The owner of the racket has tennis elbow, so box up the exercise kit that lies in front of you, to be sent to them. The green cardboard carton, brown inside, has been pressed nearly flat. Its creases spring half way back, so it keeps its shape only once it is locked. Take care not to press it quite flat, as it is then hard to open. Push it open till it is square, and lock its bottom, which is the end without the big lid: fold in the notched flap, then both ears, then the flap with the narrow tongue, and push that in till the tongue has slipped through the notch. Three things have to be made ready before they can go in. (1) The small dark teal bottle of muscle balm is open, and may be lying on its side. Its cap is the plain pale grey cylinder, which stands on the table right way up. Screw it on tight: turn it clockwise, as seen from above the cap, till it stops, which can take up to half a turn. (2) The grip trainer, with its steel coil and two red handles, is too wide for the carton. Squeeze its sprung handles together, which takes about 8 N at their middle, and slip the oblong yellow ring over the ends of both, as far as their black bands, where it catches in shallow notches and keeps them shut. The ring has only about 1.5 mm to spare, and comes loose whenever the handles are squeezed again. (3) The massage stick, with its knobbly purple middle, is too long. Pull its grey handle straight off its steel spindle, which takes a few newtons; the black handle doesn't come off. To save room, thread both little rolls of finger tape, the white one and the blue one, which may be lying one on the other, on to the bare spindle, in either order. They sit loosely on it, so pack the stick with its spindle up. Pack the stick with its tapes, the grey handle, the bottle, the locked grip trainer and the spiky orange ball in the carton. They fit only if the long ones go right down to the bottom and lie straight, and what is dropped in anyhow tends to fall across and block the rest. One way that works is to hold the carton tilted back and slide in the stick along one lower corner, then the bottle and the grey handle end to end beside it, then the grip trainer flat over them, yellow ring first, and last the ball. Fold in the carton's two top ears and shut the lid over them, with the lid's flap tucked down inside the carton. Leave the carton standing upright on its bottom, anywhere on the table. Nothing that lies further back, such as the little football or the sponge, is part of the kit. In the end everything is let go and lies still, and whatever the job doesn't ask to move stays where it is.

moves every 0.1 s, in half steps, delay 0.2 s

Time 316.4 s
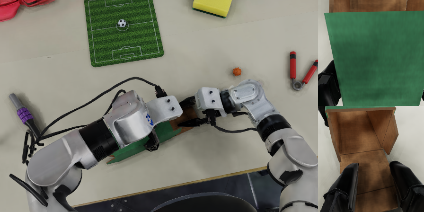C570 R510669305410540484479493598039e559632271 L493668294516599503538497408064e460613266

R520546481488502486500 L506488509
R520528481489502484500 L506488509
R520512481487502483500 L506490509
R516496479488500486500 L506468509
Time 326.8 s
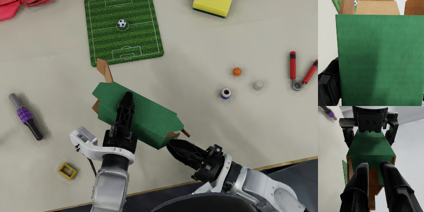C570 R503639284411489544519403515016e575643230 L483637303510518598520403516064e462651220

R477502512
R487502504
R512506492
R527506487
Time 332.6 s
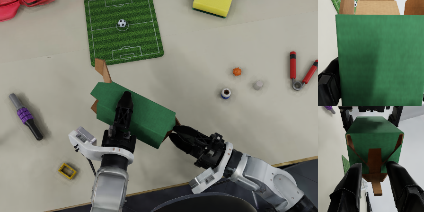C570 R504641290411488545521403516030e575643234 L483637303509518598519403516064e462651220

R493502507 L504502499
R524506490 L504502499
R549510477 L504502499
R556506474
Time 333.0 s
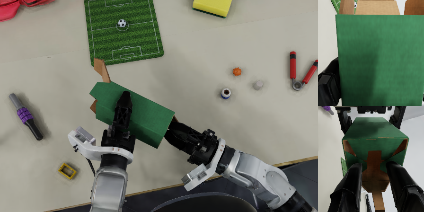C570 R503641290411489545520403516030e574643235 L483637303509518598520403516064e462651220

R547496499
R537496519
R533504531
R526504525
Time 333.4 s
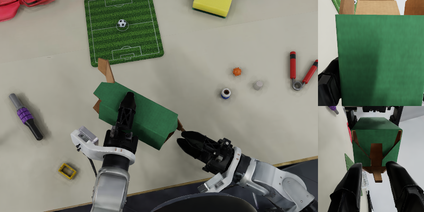C570 R510643287411490544519403516030e579640232 L484637303511518598521403516064e462651220

R514502525
R506500523
R501498525
R500502520
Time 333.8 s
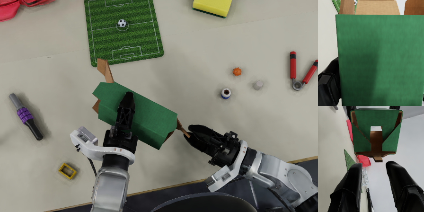C570 R513644291411489544520403515030e579639235 L483637303510518598520403516064e462651220

R500502520
R500502522
R500500520
R502500513
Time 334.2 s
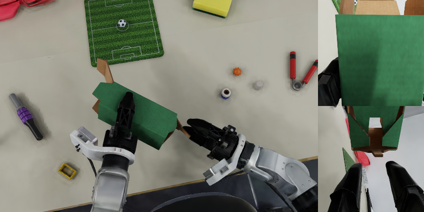C570 R513644294411489544520403516030e578640238 L483637303510518598520403516064e462651220

R503500507
R503498507
R505498507
R505498507
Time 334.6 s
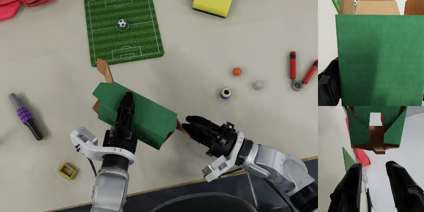C570 R512645295411489544520403516030e578640239 L483637303510518598520403516064e462651220

R503496507
R503496507
R503496507
R505496507
R505496507
R505496507
R503496507
R503496507
R503496505
R503496505
R503496505
R503496505
R503496505
R503496505
R503496505
R503498505
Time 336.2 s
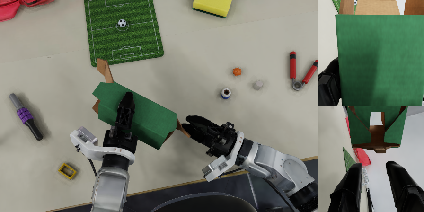C570 R513645295411489544520403517030e578640239 L483637303510518598520403516064e462651220

hold
hold
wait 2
R500498500500500500470
R500498500500500500470
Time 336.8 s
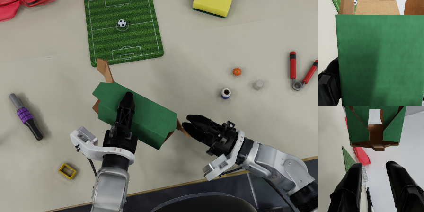C570 R513645296411489545520403516030e578640239 L483637303510518598520403516064e462651220

R500498500500500500484
hold
hold
hold
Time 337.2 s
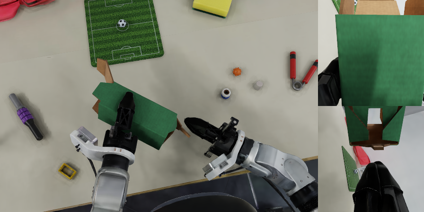C570 R513644296411489545520403516000e578640238 L483637303510518598520403516064e462651220

R490492488500500498500
R480486476503500496500
R472482466
R470486464
R468490476
R463492483
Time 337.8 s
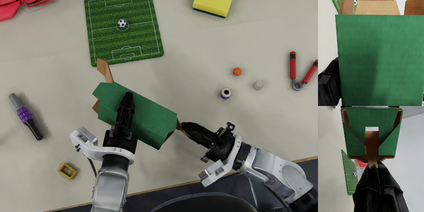C570 R510642292412490546519403515000e577641236 L483637303510518598520403516064e462651220

R461496489
R461496491500494498500 L508500500
R475498493 L506500499
R478500498 L504500499
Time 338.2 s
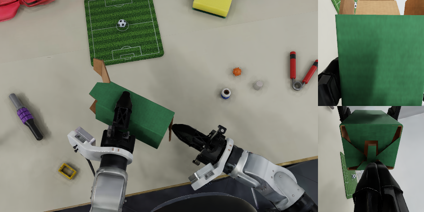C570 R505640291412490546519403515000e575643235 L482637303508518598519403516064e462651220

R478500498 L508500500
R476500498 L511500498
R476500498 L514502499500506502490
R474500499 L519502497500508502490
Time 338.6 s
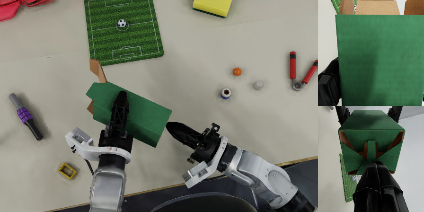C570 R503640292412490547519403515000e574644237 L480637304506518598518403517064e462651220

R474502499 L521502498500510502490
R482502499 L514502499500506500490
R492504499
R494504497
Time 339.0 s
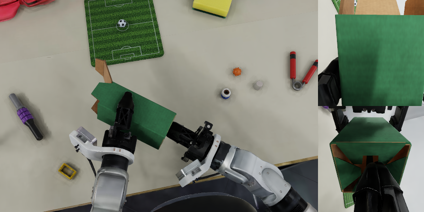C570 R500639293412490546519403515000e572645238 L483637303510518598520403516064e462651220

R494504497
R494504497
R494504497
R494504497
R495504495
R497504495
R497504495
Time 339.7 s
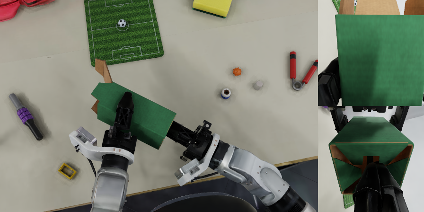C570 R499639293412490546519403515000e571646239 L483637303509518598519403516064e462651220

R498502498
R498502498
R499502496
R499502496
R499502496
R499502496
R498502498
R498502498
R498502498
R498502498
hold
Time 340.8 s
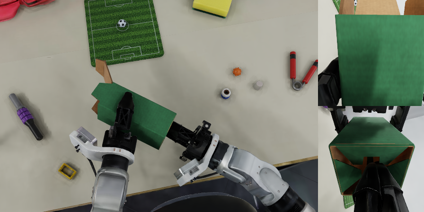C570 R499640293411491545518403515000e571646238 L484637303510518598519403515064e462651220

hold
R525502486500500502536
R544504474500500502536
R551502469502498502526
R531492486504500503507
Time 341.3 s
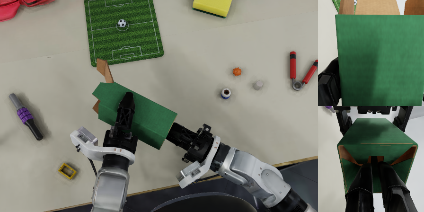C570 R502642290411492545517403516029e573644237 L484637303510518598520403516064e462651220

R525490488
R527492489
R529496487
R524494490
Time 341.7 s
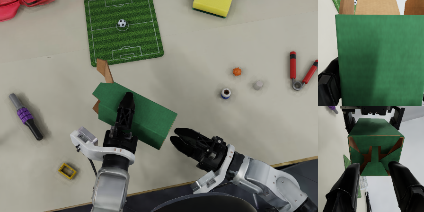C570 R508642287411491545517403516036e577641232 L484637303510518598520403516064e462651220

R520496492
R518496493
R516498493
R518498493
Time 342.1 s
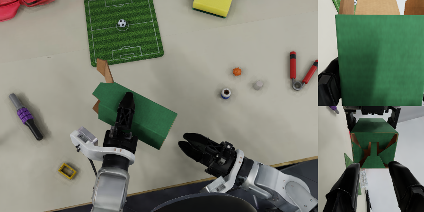C570 R511642285411491545518403515036e580638230 L484637303510518598519403516064e462651220

R515498495
R511498498
R506498501
R506498501
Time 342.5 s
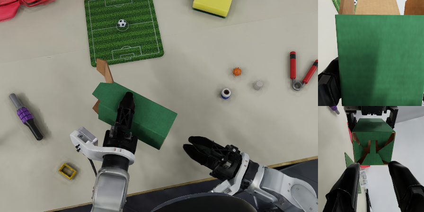C570 R513642283411490545518403515036e581637228 L483637303510518598519403516064e462651220

R504500501
R504500503
R504498503
R504498503
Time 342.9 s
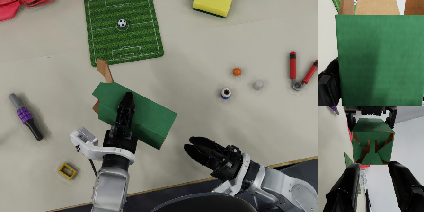C570 R513642283411490545518403515036e581637228 L483637303510518598519403516064e462651220

R504498503
hold
R504498503
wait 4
R479498504498500500471
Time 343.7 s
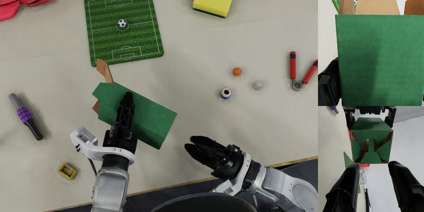C570 R514641284411490545518403515036e581637228 L483637303510518598519403516064e462651220

R459496511498500502471
R462496507498498502485
R466500506
R466502506
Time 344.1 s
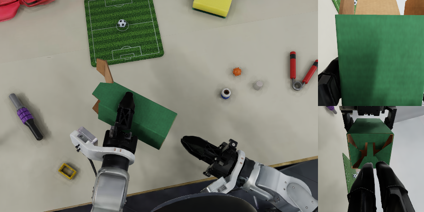C570 R509640285412489545520403515005e579639230 L483637303510518598519403516064e462651220

R466498508
R477500502
R481500503
R481500503
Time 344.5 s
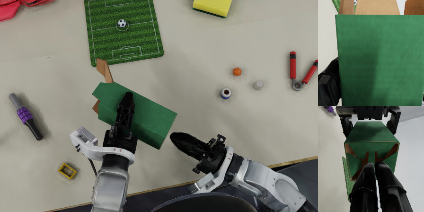C570 R505640287411490545519403516005e576642232 L483637303510518598519403516064e462651220

R481498505
R481500505
R480500507
R480502507
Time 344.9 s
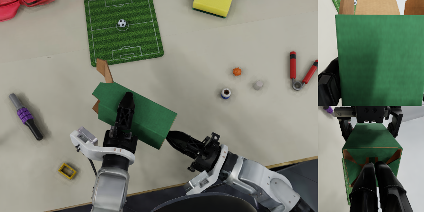C570 R502639288411490545519403516005e574644234 L483637303510518598519403516064e462651220

R487504504
R492504500
R494502499
R494502499
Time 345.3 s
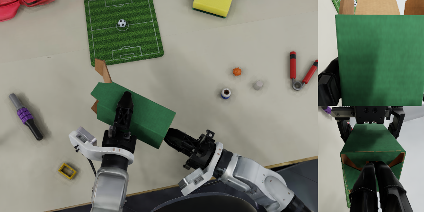C570 R500639289411490545519403516005e573645235 L483637303509518598519403516064e462651220

R494502499
R494502499
R494502499
R496502499
R496502497
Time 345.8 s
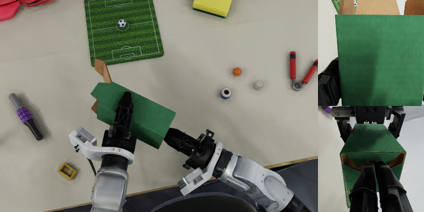C570 R500639289411490545519403516005e573645235 L483637303509518598519403516064e462651220

hold
hold
hold
hold
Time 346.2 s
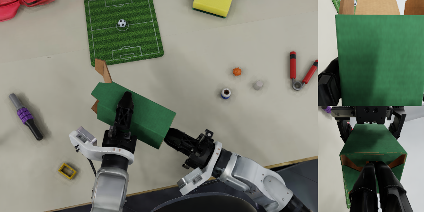C570 R500640289411491545518403516005e573645235 L483637303509518598519403516064e462651220

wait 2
R507500497
R514502492
R518504489
R520502492
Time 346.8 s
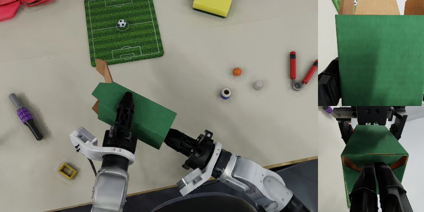C570 R500640288411490545519403516005e573645235 L483637303510518598520403516064e462651220

R529500489
R536498491
R530496493
R525494497
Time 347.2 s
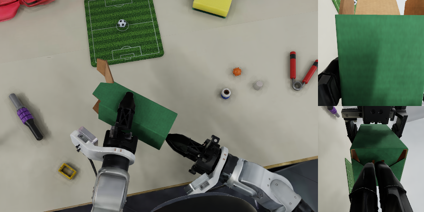C570 R504642286411492544517403517005e576643232 L484637303510518598520403516064e462651220

R527498499
R527502499
R524500500
R522498500
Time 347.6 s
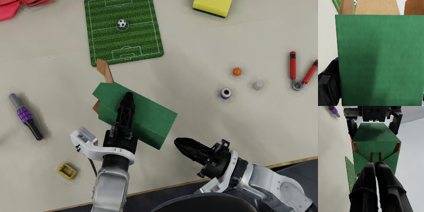C570 R508642284410491544518403516005e578640230 L484637303510518598520403516064e462651220

R522500500
R522500500
R520500502
R514498503
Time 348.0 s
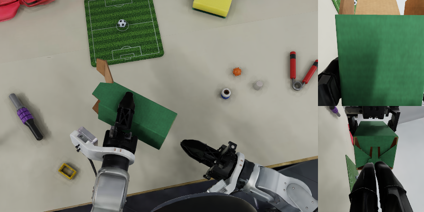C570 R511642283410491544518403516005e580638229 L483637303510518598520403516064e462651220

R509498504
R507498505
R505498505
R505498505
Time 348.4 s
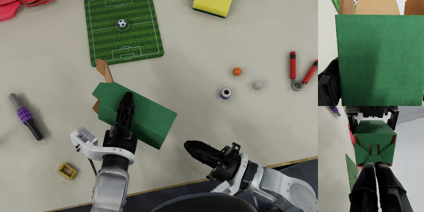C570 R512642283411490544518403516005e581637228 L483637303510518598519403516064e462651220

R505498505
R505498505
R505498505
R505498505
R506498503
R504500503
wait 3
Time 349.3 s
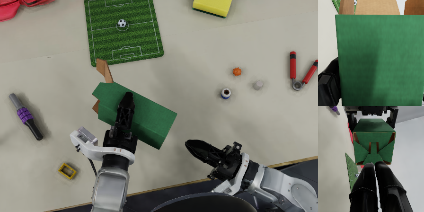C570 R513642283411491544518403516005e581637228 L483637303510518598519403516064e462651221

R520506514485506505540 L498500510503498517490
R540510528470510507540 L496500522508498532490
R552516536460514509531 L494502529512496545490
R554514539458514508512 L494506531514496547490
R553514541458514508500 L494506531515496550490
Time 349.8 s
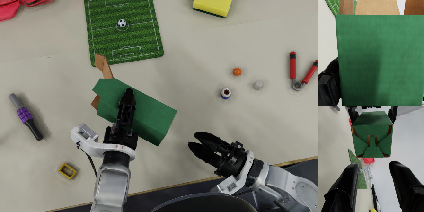C570 R518644287413495549522407528046e583634229 L483637306507515599532406512064e461651223

R555514541458514508500 L494506533515496550490
R555516541457516510500 L492506531513496549490
R558516539457516510500 L492506531513496549490
R558516539458516508500 L492504531515496550490
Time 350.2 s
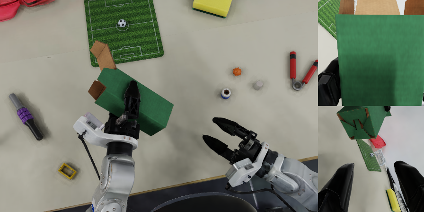C570 R527647293418505556529418550049e586630231 L482638312501507600556417505064e460650227

R559514542458516508500 L492502533515496550490
R557514541458516508500 L492502533515496550490
R559514544458516508500 L490502533515496550490
R559512544458516506500 L490502531515496550490
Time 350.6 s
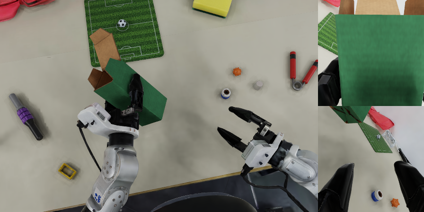C570 R536650299422517560537435567049e588625234 L482638317499499600576435500064e459649232

R559512544458518506500 L490500533515496550490
R559514542460518507500e501492518 L490500533515496550490
R559514544460518509500e498496522 L490500533515496550490
R561512544460516509500 L490500531517494550490
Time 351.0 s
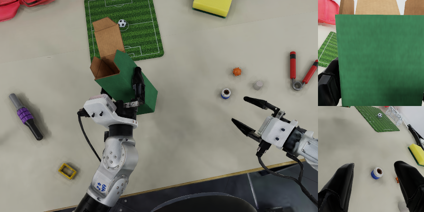C570 R544653305426529560544454577049e589622237 L481639322499492600589455497064e459648236

R563512542458516506500 L490500531517494550490
R560514538460516505500 L491506529516496546490
R553514530465514504500 L495510526513498539490
R546512525471512503500 L496512522511498530490
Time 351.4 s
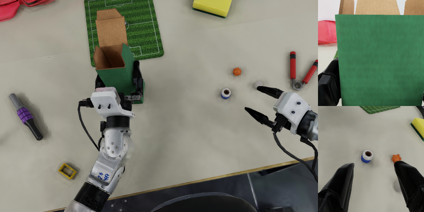C570 R553655312429539558553476581049e589621242 L479640328500483598598483497064e459646240

R532506516484508501500 L497506514507498520490
R528504513488508500500 L499506508504500511490
R526502515488506500500 L501504504503500505490
R525498517488506500500 L501504504
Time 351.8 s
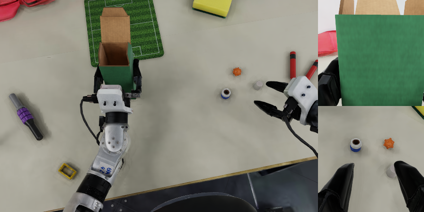C570 R559657315431547555558490581049e588621247 L478643331502479598600498498064e461645244

R524500515490506500500 L502504502
R522502512490506500500 L502502502
R522498514492506500500 L501502504
R522500514490506500500 L501506504
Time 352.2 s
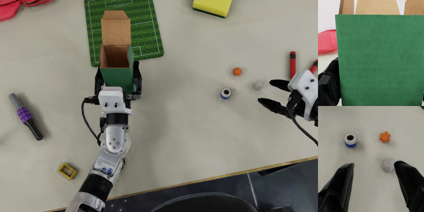C570 R562658318432551553560498580049e587621250 L478645331502478598600499498064e462645244

R519500510494504499500 L499506504
R515500507 L499504504
R509498504 L499504504
R507494505 L499504504
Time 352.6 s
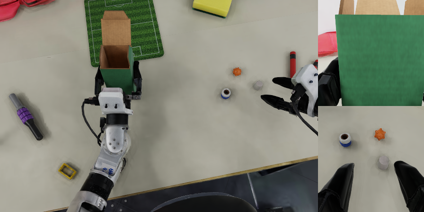C570 R564659319432553551562502579049e586621252 L478645331502476597600499498064e463645245

R507492505 L499504504
R507492505 L499504504
R507492505 L500504502
R507492507 L498504502
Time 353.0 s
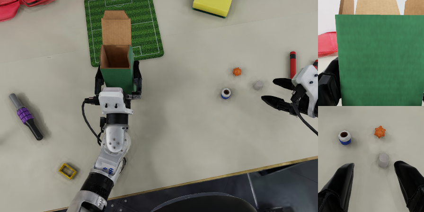C570 R564659319432553551562503579049e586621252 L478645331502476597600499498064e463645245

R507492505 L498504502
R505492505 L500504502
R503492505 L500504502
R505492505 L500504502
R505492505 L498504502
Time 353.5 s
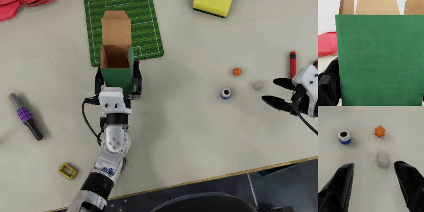C570 R564659319432553551562503579049e586621252 L478645331502476597600499498064e463645245

R507492505 L498504502
R507492505 L500504502
R507492505 L500504502
R507492507 L500504502
R507492507 L500504502
R507494505 L498504502
R505494505 L498504502
R505492505
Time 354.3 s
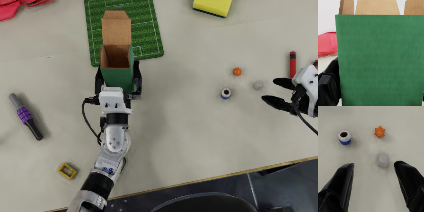C570 R564659319433553551562502579049e586621252 L478645331502476597600500498064e463645245

R505494505
R505494505
R505494505
R505494505
R505494505
R505494505 L500504500500500502519
R505494505 L500502500500500502519
R503494505 L500500498500500500515
R502494502 L504486499506502499500
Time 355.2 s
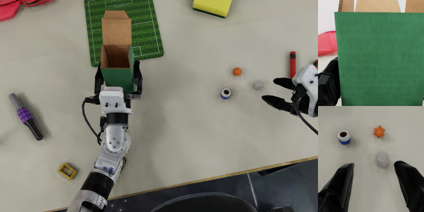C570 R564659319433553552562502578049e586621252 L478648332502479598600501498079e463645245

R502496502 L504486499506502499500
R500496502 L504484499506502499500
L504482499506502499500
L506482499506502499500
